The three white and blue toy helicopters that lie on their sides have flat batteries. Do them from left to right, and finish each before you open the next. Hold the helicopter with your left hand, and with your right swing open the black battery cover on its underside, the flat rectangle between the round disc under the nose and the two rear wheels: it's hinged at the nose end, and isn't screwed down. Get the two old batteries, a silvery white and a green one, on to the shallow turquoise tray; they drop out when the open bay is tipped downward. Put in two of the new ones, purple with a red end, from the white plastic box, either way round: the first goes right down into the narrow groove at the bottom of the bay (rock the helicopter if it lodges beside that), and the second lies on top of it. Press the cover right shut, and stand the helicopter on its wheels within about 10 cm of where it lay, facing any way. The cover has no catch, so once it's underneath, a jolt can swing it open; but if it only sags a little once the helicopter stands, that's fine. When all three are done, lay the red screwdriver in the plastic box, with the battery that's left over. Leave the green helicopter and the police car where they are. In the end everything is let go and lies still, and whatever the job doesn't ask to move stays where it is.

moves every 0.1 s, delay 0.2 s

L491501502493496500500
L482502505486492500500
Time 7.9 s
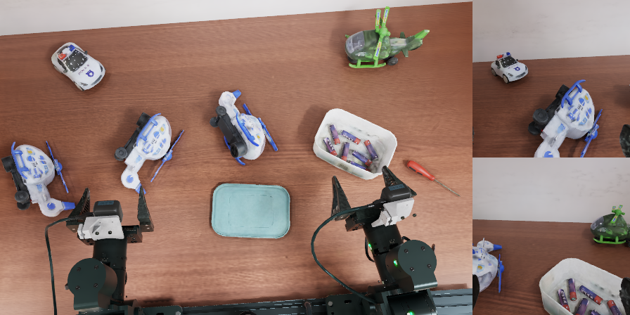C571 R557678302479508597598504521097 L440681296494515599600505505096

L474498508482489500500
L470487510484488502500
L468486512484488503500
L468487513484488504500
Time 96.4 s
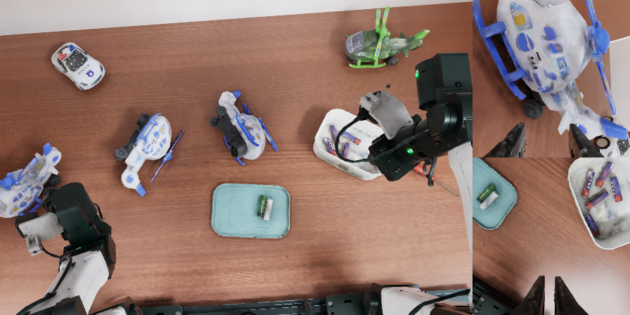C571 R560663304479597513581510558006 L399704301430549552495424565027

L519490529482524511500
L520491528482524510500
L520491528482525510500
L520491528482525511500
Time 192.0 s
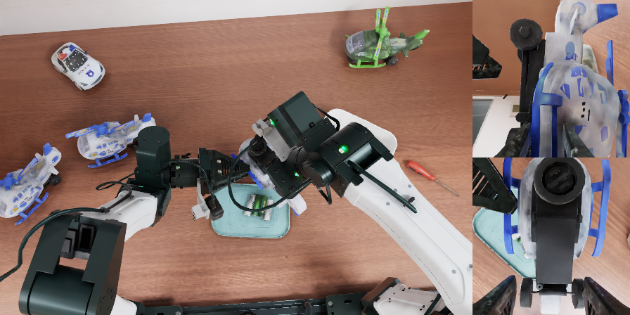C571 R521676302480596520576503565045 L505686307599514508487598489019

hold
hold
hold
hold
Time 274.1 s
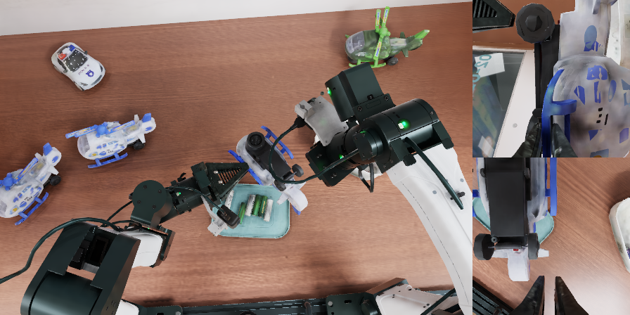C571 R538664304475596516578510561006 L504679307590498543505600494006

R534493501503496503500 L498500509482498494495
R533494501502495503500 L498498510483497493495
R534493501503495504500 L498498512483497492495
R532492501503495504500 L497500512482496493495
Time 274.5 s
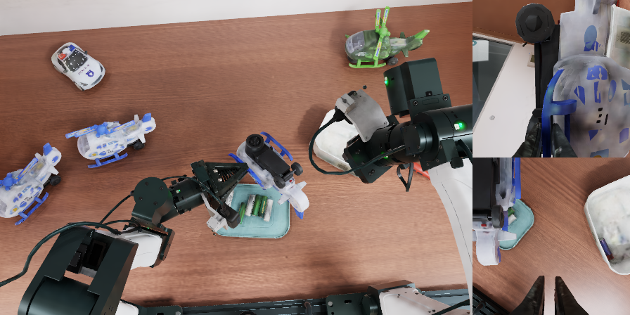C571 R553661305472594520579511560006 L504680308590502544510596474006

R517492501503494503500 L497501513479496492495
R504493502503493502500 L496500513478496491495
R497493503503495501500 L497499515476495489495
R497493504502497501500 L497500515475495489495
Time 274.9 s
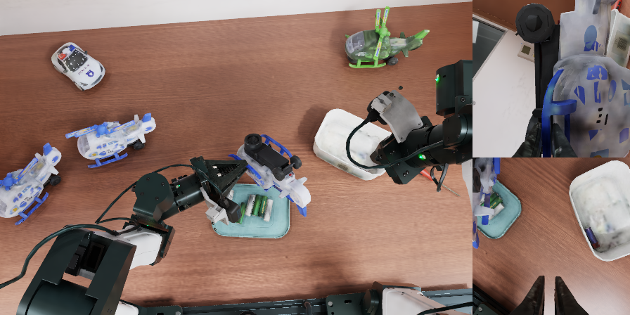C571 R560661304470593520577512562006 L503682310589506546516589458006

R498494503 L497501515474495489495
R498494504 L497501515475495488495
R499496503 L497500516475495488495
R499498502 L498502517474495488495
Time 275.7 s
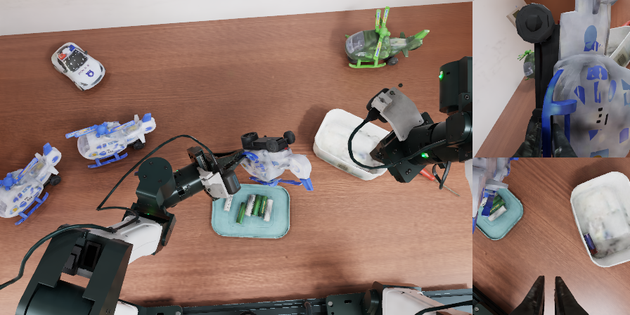C571 R559659305468592521576511565006 L502684317586513550536554424006

L500516516471496489495
L499517516471496490495
L499517516471496490495
L499517515472496490495
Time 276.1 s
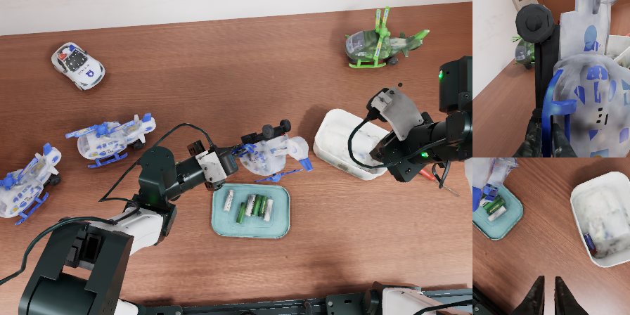C571 R559659305468592521576511565006 L502688321585518550544528415006

L499517514472497490495
L499517513472497489495
L500517511472497489495
L501516509472498489495
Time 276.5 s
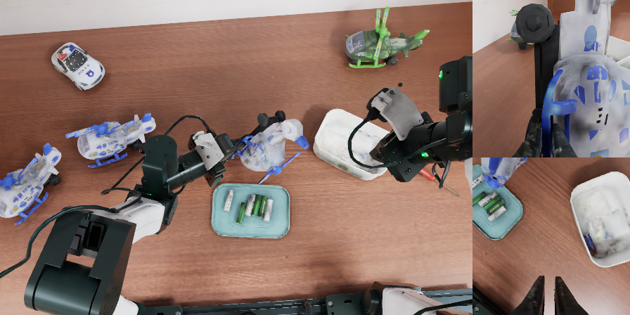C571 R559659305468592521576511565006 L501693326583525549551498414006

L501516507472498489495
L501515507473498489495
L501515506473498489495
L501515505472498488495
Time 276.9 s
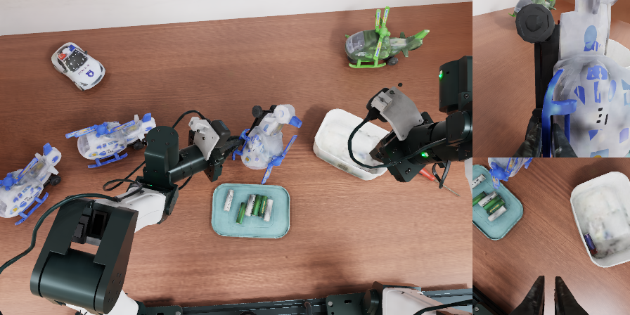C571 R559659305468592521576511565006 L501697328583530547555471421006

L501514504472498488495
L502513503472498488495
L502511502472498488495
L502510502473498488495
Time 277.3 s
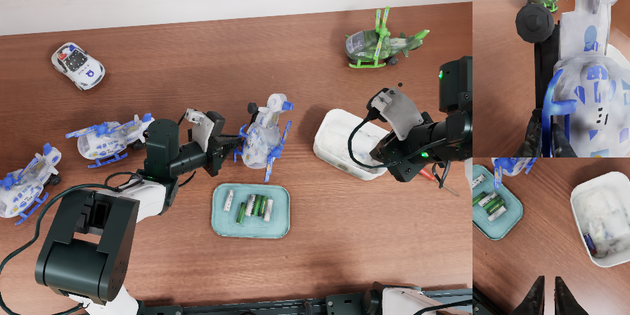C571 R559659305468592521576511565006 L500701330583534544555450433006

L502509503473498488495
L502509503472498488495
L502509502472498488495
L502507501473498488495
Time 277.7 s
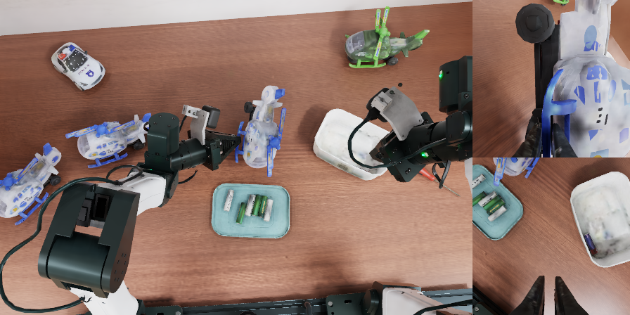C571 R559659305468592521576511565006 L500704331584537539553428456006

L503506501473499487495
L503505501472499487495
L502505501472499487495
L502504500473499487495
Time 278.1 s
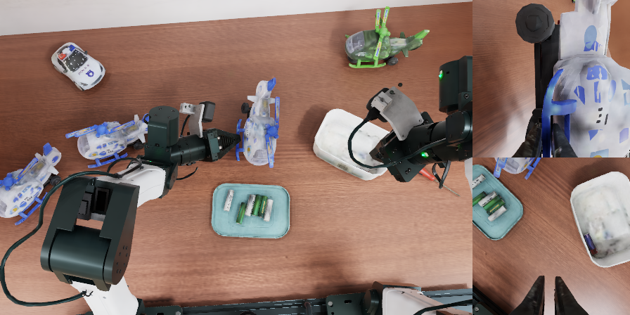C571 R559659305468592521576511565006 L500705332585539535548416476006

L502510499479500489495
L503515498484502491495
L503518496488503493495
L503515497493503495495
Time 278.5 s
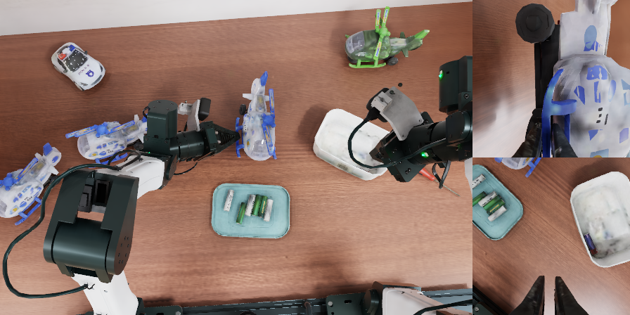C571 R559659305468592521576511565006 L499708333587539531542409498006

L503510498496504495495
L503509498498504496495
L502509497498504496495
L502510497498504496495
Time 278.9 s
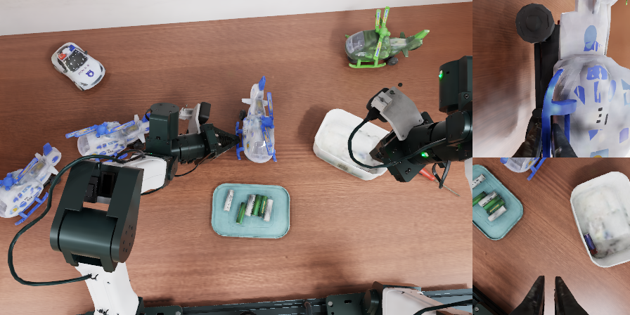C571 R559659305468592521576511565006 L500711333587539530541409501006

L502511496498504496495
L502511495497504497495
L502508495497504497495
L502506495497504497495
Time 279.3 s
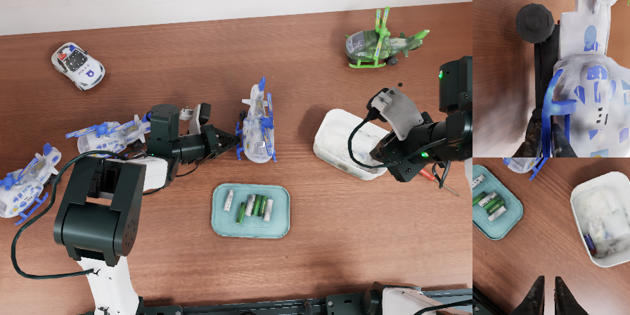C571 R559659305468592521576511565006 L500713333587539530540408501006

L502506495497504497495
L502505495497504497495
L502505495497504497495
L502504496498503497495
L502503496498503498495
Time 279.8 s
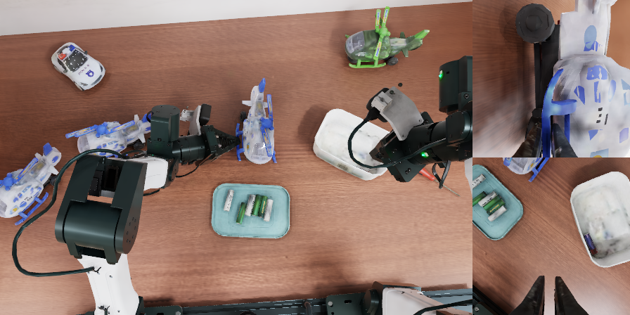C571 R559659305468592521576511564006 L500714333588537529539408501006

L501503496
L501503497
L500503498
L500503499
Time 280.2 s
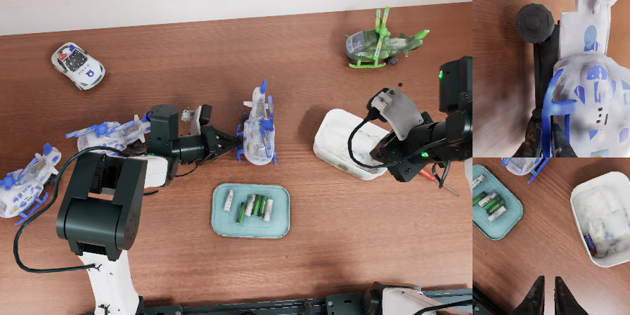C571 R559659305468592521576511564006 L500714332589536526537407501006

L500503499
L500503499
L500503499
L500502499
L500502499
L499502500
L499502500
L499502500
L500502500
L500502500
L499502500
L499502500
L500502499
hold
L499502500500500501514
L498502500500500501507
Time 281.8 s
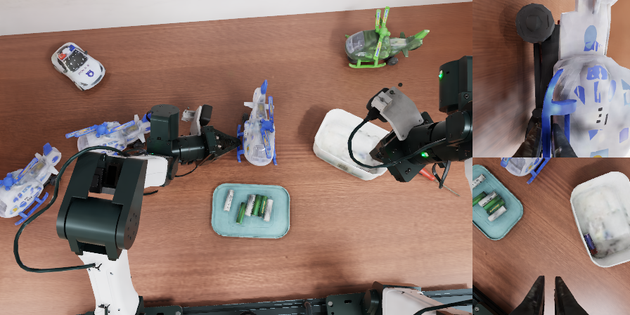C571 R559659305468592521576511564006 L500714332590536526537407500006

L498503501501500502500
L497501503504500503500
L495503504504500505500
L494504504504500506500
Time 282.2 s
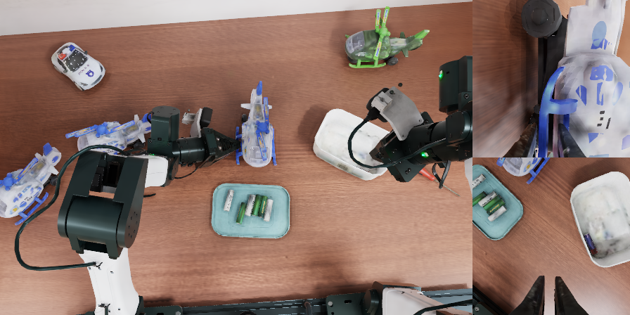C571 R559659305468592521576511564006 L500716331589538524538408504012

R511510503500499499539 L495503506505500505500
R522520506500498498539 L495500508506500504500
R531530507499496497518 L495500508505500504500
R522527504498495497500 L496499507505499503500
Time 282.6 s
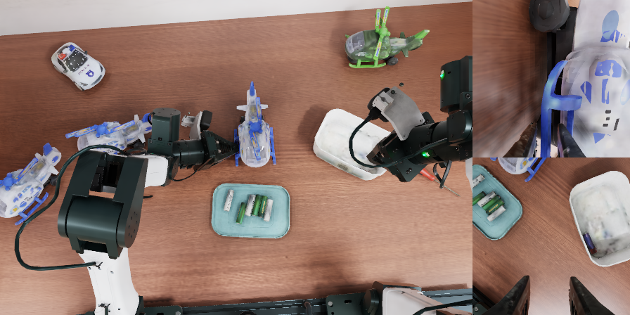C571 R564661307470593522577510563044 L499719330588542523543410504012

R522528503498493497500 L495497508505499502505
R526529504499493497500 L495496507505499502505
R532536504498493497500 L494495507505499501500
R523529501498494497500 L495495506504499501500
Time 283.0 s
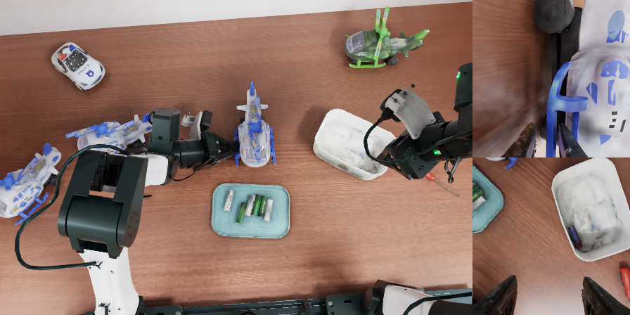C571 R572669309471594520575509565044 L498719330587543524544410503016

R523529501499493497500 L493494505504499501506
R526530502500493497500 L492493504504500501506
R532536502498493497500 L491492503504500501500
R523530499497494497500 L493490504505500501500
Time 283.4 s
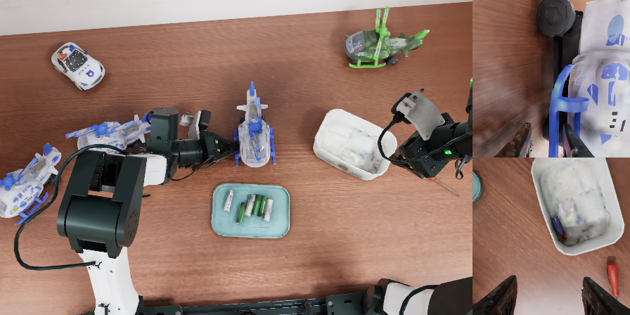C571 R579675312472594520574507567044 L497720330587544524544410504022

R523529498498494497500 L491487502505500500506
R526531499499494496500 L487485501505500500506
R532537499498494496500 L484481500505500500500
R523531496497494497500 L488480501506500500500
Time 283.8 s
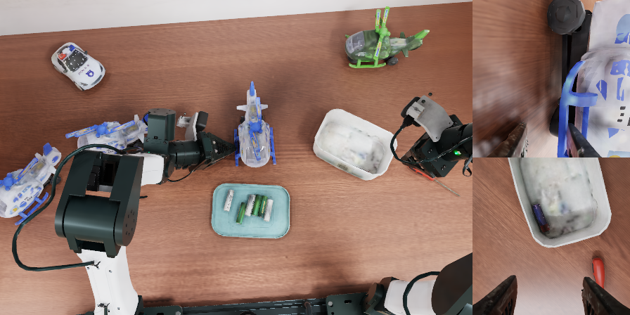C571 R587683314474595520572505570044 L495721330586545524545411506027

R523530495497493498500 L491469501508501500500
R526531497498493497500 L493461499507502500500
R532537498498494497500 L492453499508502499500
R522529496498494497500 L494459503510502499500
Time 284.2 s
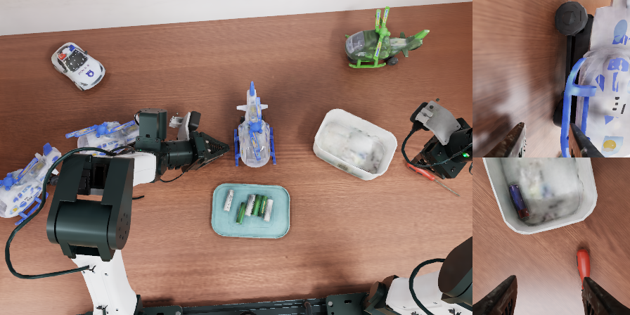C571 R596691315476595518569504572044 L491717328586546523546411508027

R520530495498494498500 L495455505510502499500
R521532496498494497500 L495452504508501499500
R523536496497495498500 L494446507510501499500
R515529493497496499500 L496453509511501498500
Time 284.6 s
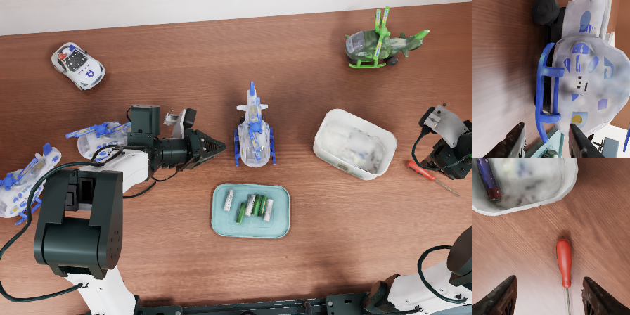C571 R605700317478596518567501575044 L489708327586546522546411509027

R508523493498496499500 L497458508510501499500
R503520494498497499500 L497464504507501499500
R501521493497497500500 L497462505508501499500
R500521492497498500500 L497461507510501499500
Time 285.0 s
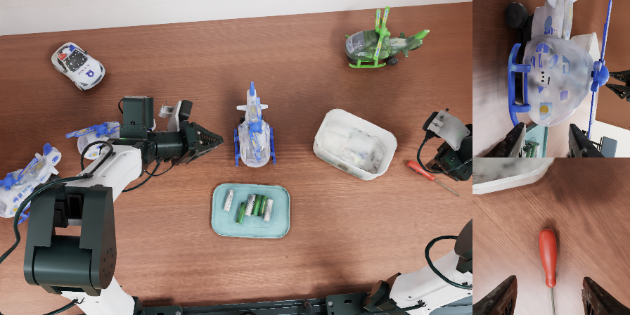C571 R609705318479596518565500576044 L489700327586546522545411508027

R500519492497498500500 L498464506509501499500
R499517492497498500500 L498468505508501499500
R499517492497498500500 L498470505508500499500
R499517492497498500500 L497470505509500499500
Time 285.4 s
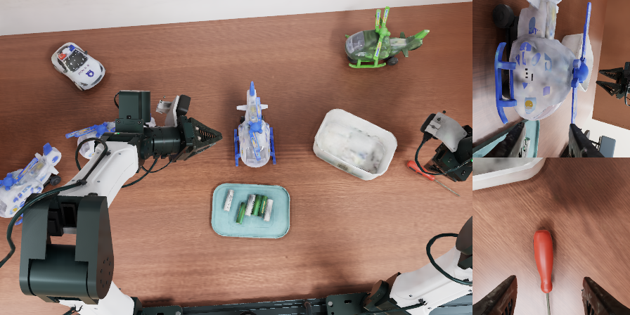C571 R609708318479596517564500576044 L489696328586546522545411507027

R498517492497498500500 L497470504508500499500
R498516491497499501500 L497471504508500499500
R498513491497499501500 L498474505508500499500
R498511491497499501500 L498476504507501499500
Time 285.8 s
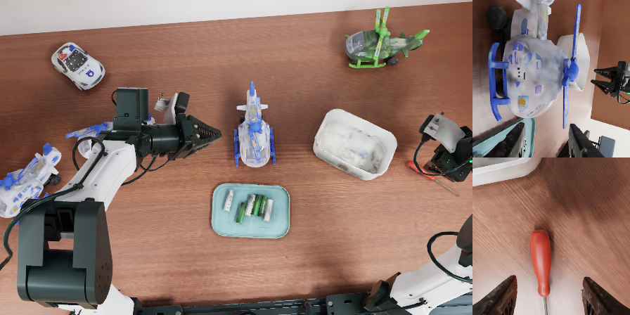C571 R609710319480596517564500577044 L488693328586545523545411507027

R498510492 L498478504507501499500
R498510492 L499478504508501499500
R498510492 L499480504508500499500
R499509493 L499480504508500499500
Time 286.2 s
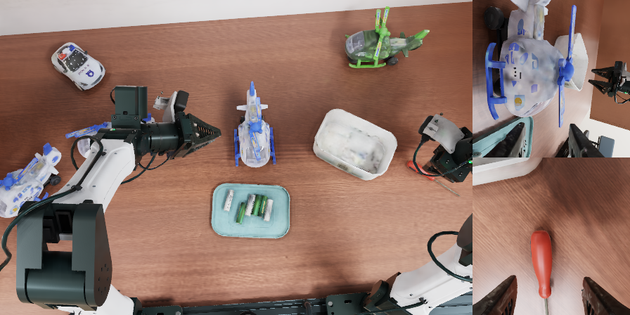C571 R609711318479596516564501577044 L488692328586545523545411507027

R500505495 L499482503507500499500
R501502498 L499489502504501500500
L500495502
hold
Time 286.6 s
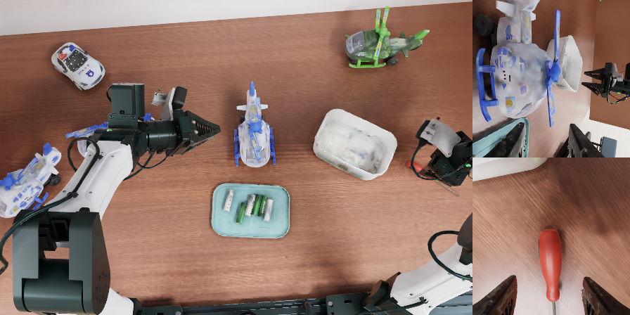C571 R609712316478597514564503577044 L488688329587543525544410501027

L500502499
L500502499
L500502499
hold
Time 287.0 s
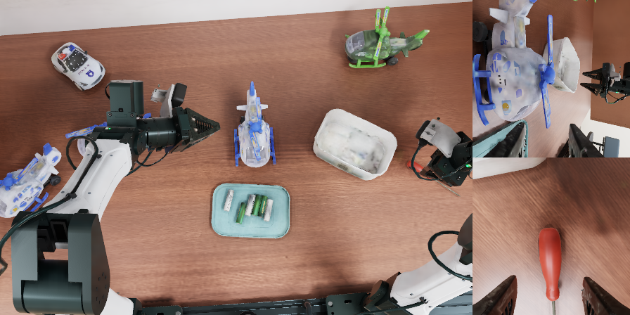C571 R609712316479597514563503577044 L488687329587543525545411500027

hold
hold
R499510501500495500500
R499520502500491500500
R497524501500491500500
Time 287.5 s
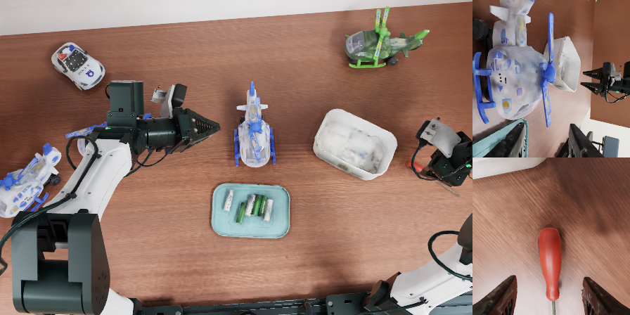C571 R609713317479597515563502578044 L488687329587543525545411500027

R495521500499492500500
R494514501500495500500
R494512503500497500500
R495507502
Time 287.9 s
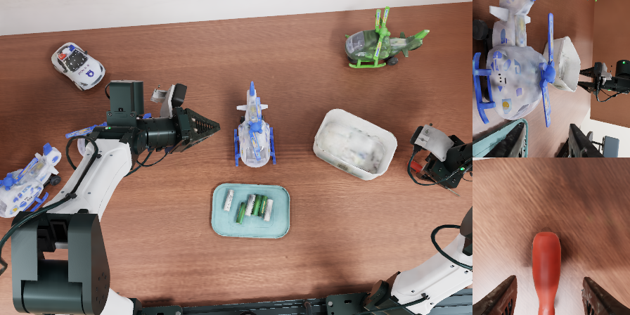C571 R609720317478597513558502582044 L488687329587543525545411500027

R494504501
R495501502500498500495
R495500502500498500495
R495500502500498500492
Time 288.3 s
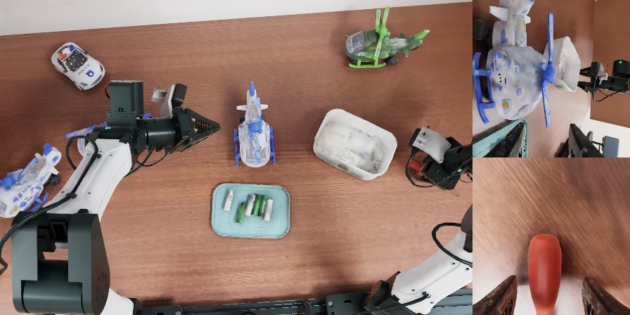C571 R609722317478597513558502582042 L488687329587543525545411500027

R495500502500498500492
R496500502500498500492
R497500501500499500492
R499499500500500500492
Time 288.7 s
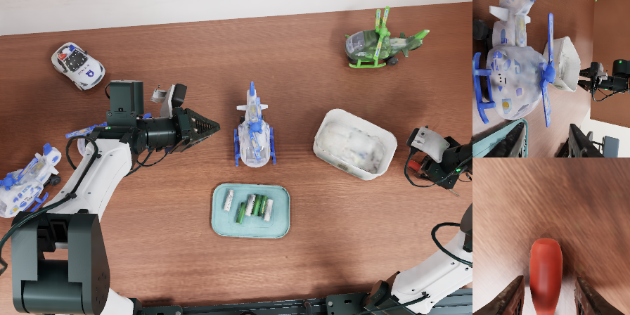C571 R608722317478597513556502583029 L488687329587543525545411500027

R499499500500500500492
R500499500500500500492
R500499500500500500492
R500499500500500500492
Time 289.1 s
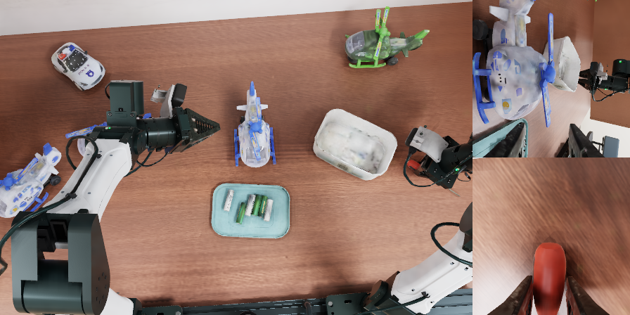C571 R608722317478597513556502583020 L488687329587543525545411500027

R500499500500500500495
R500499500500500500495
R498484501500501500506
R497468502
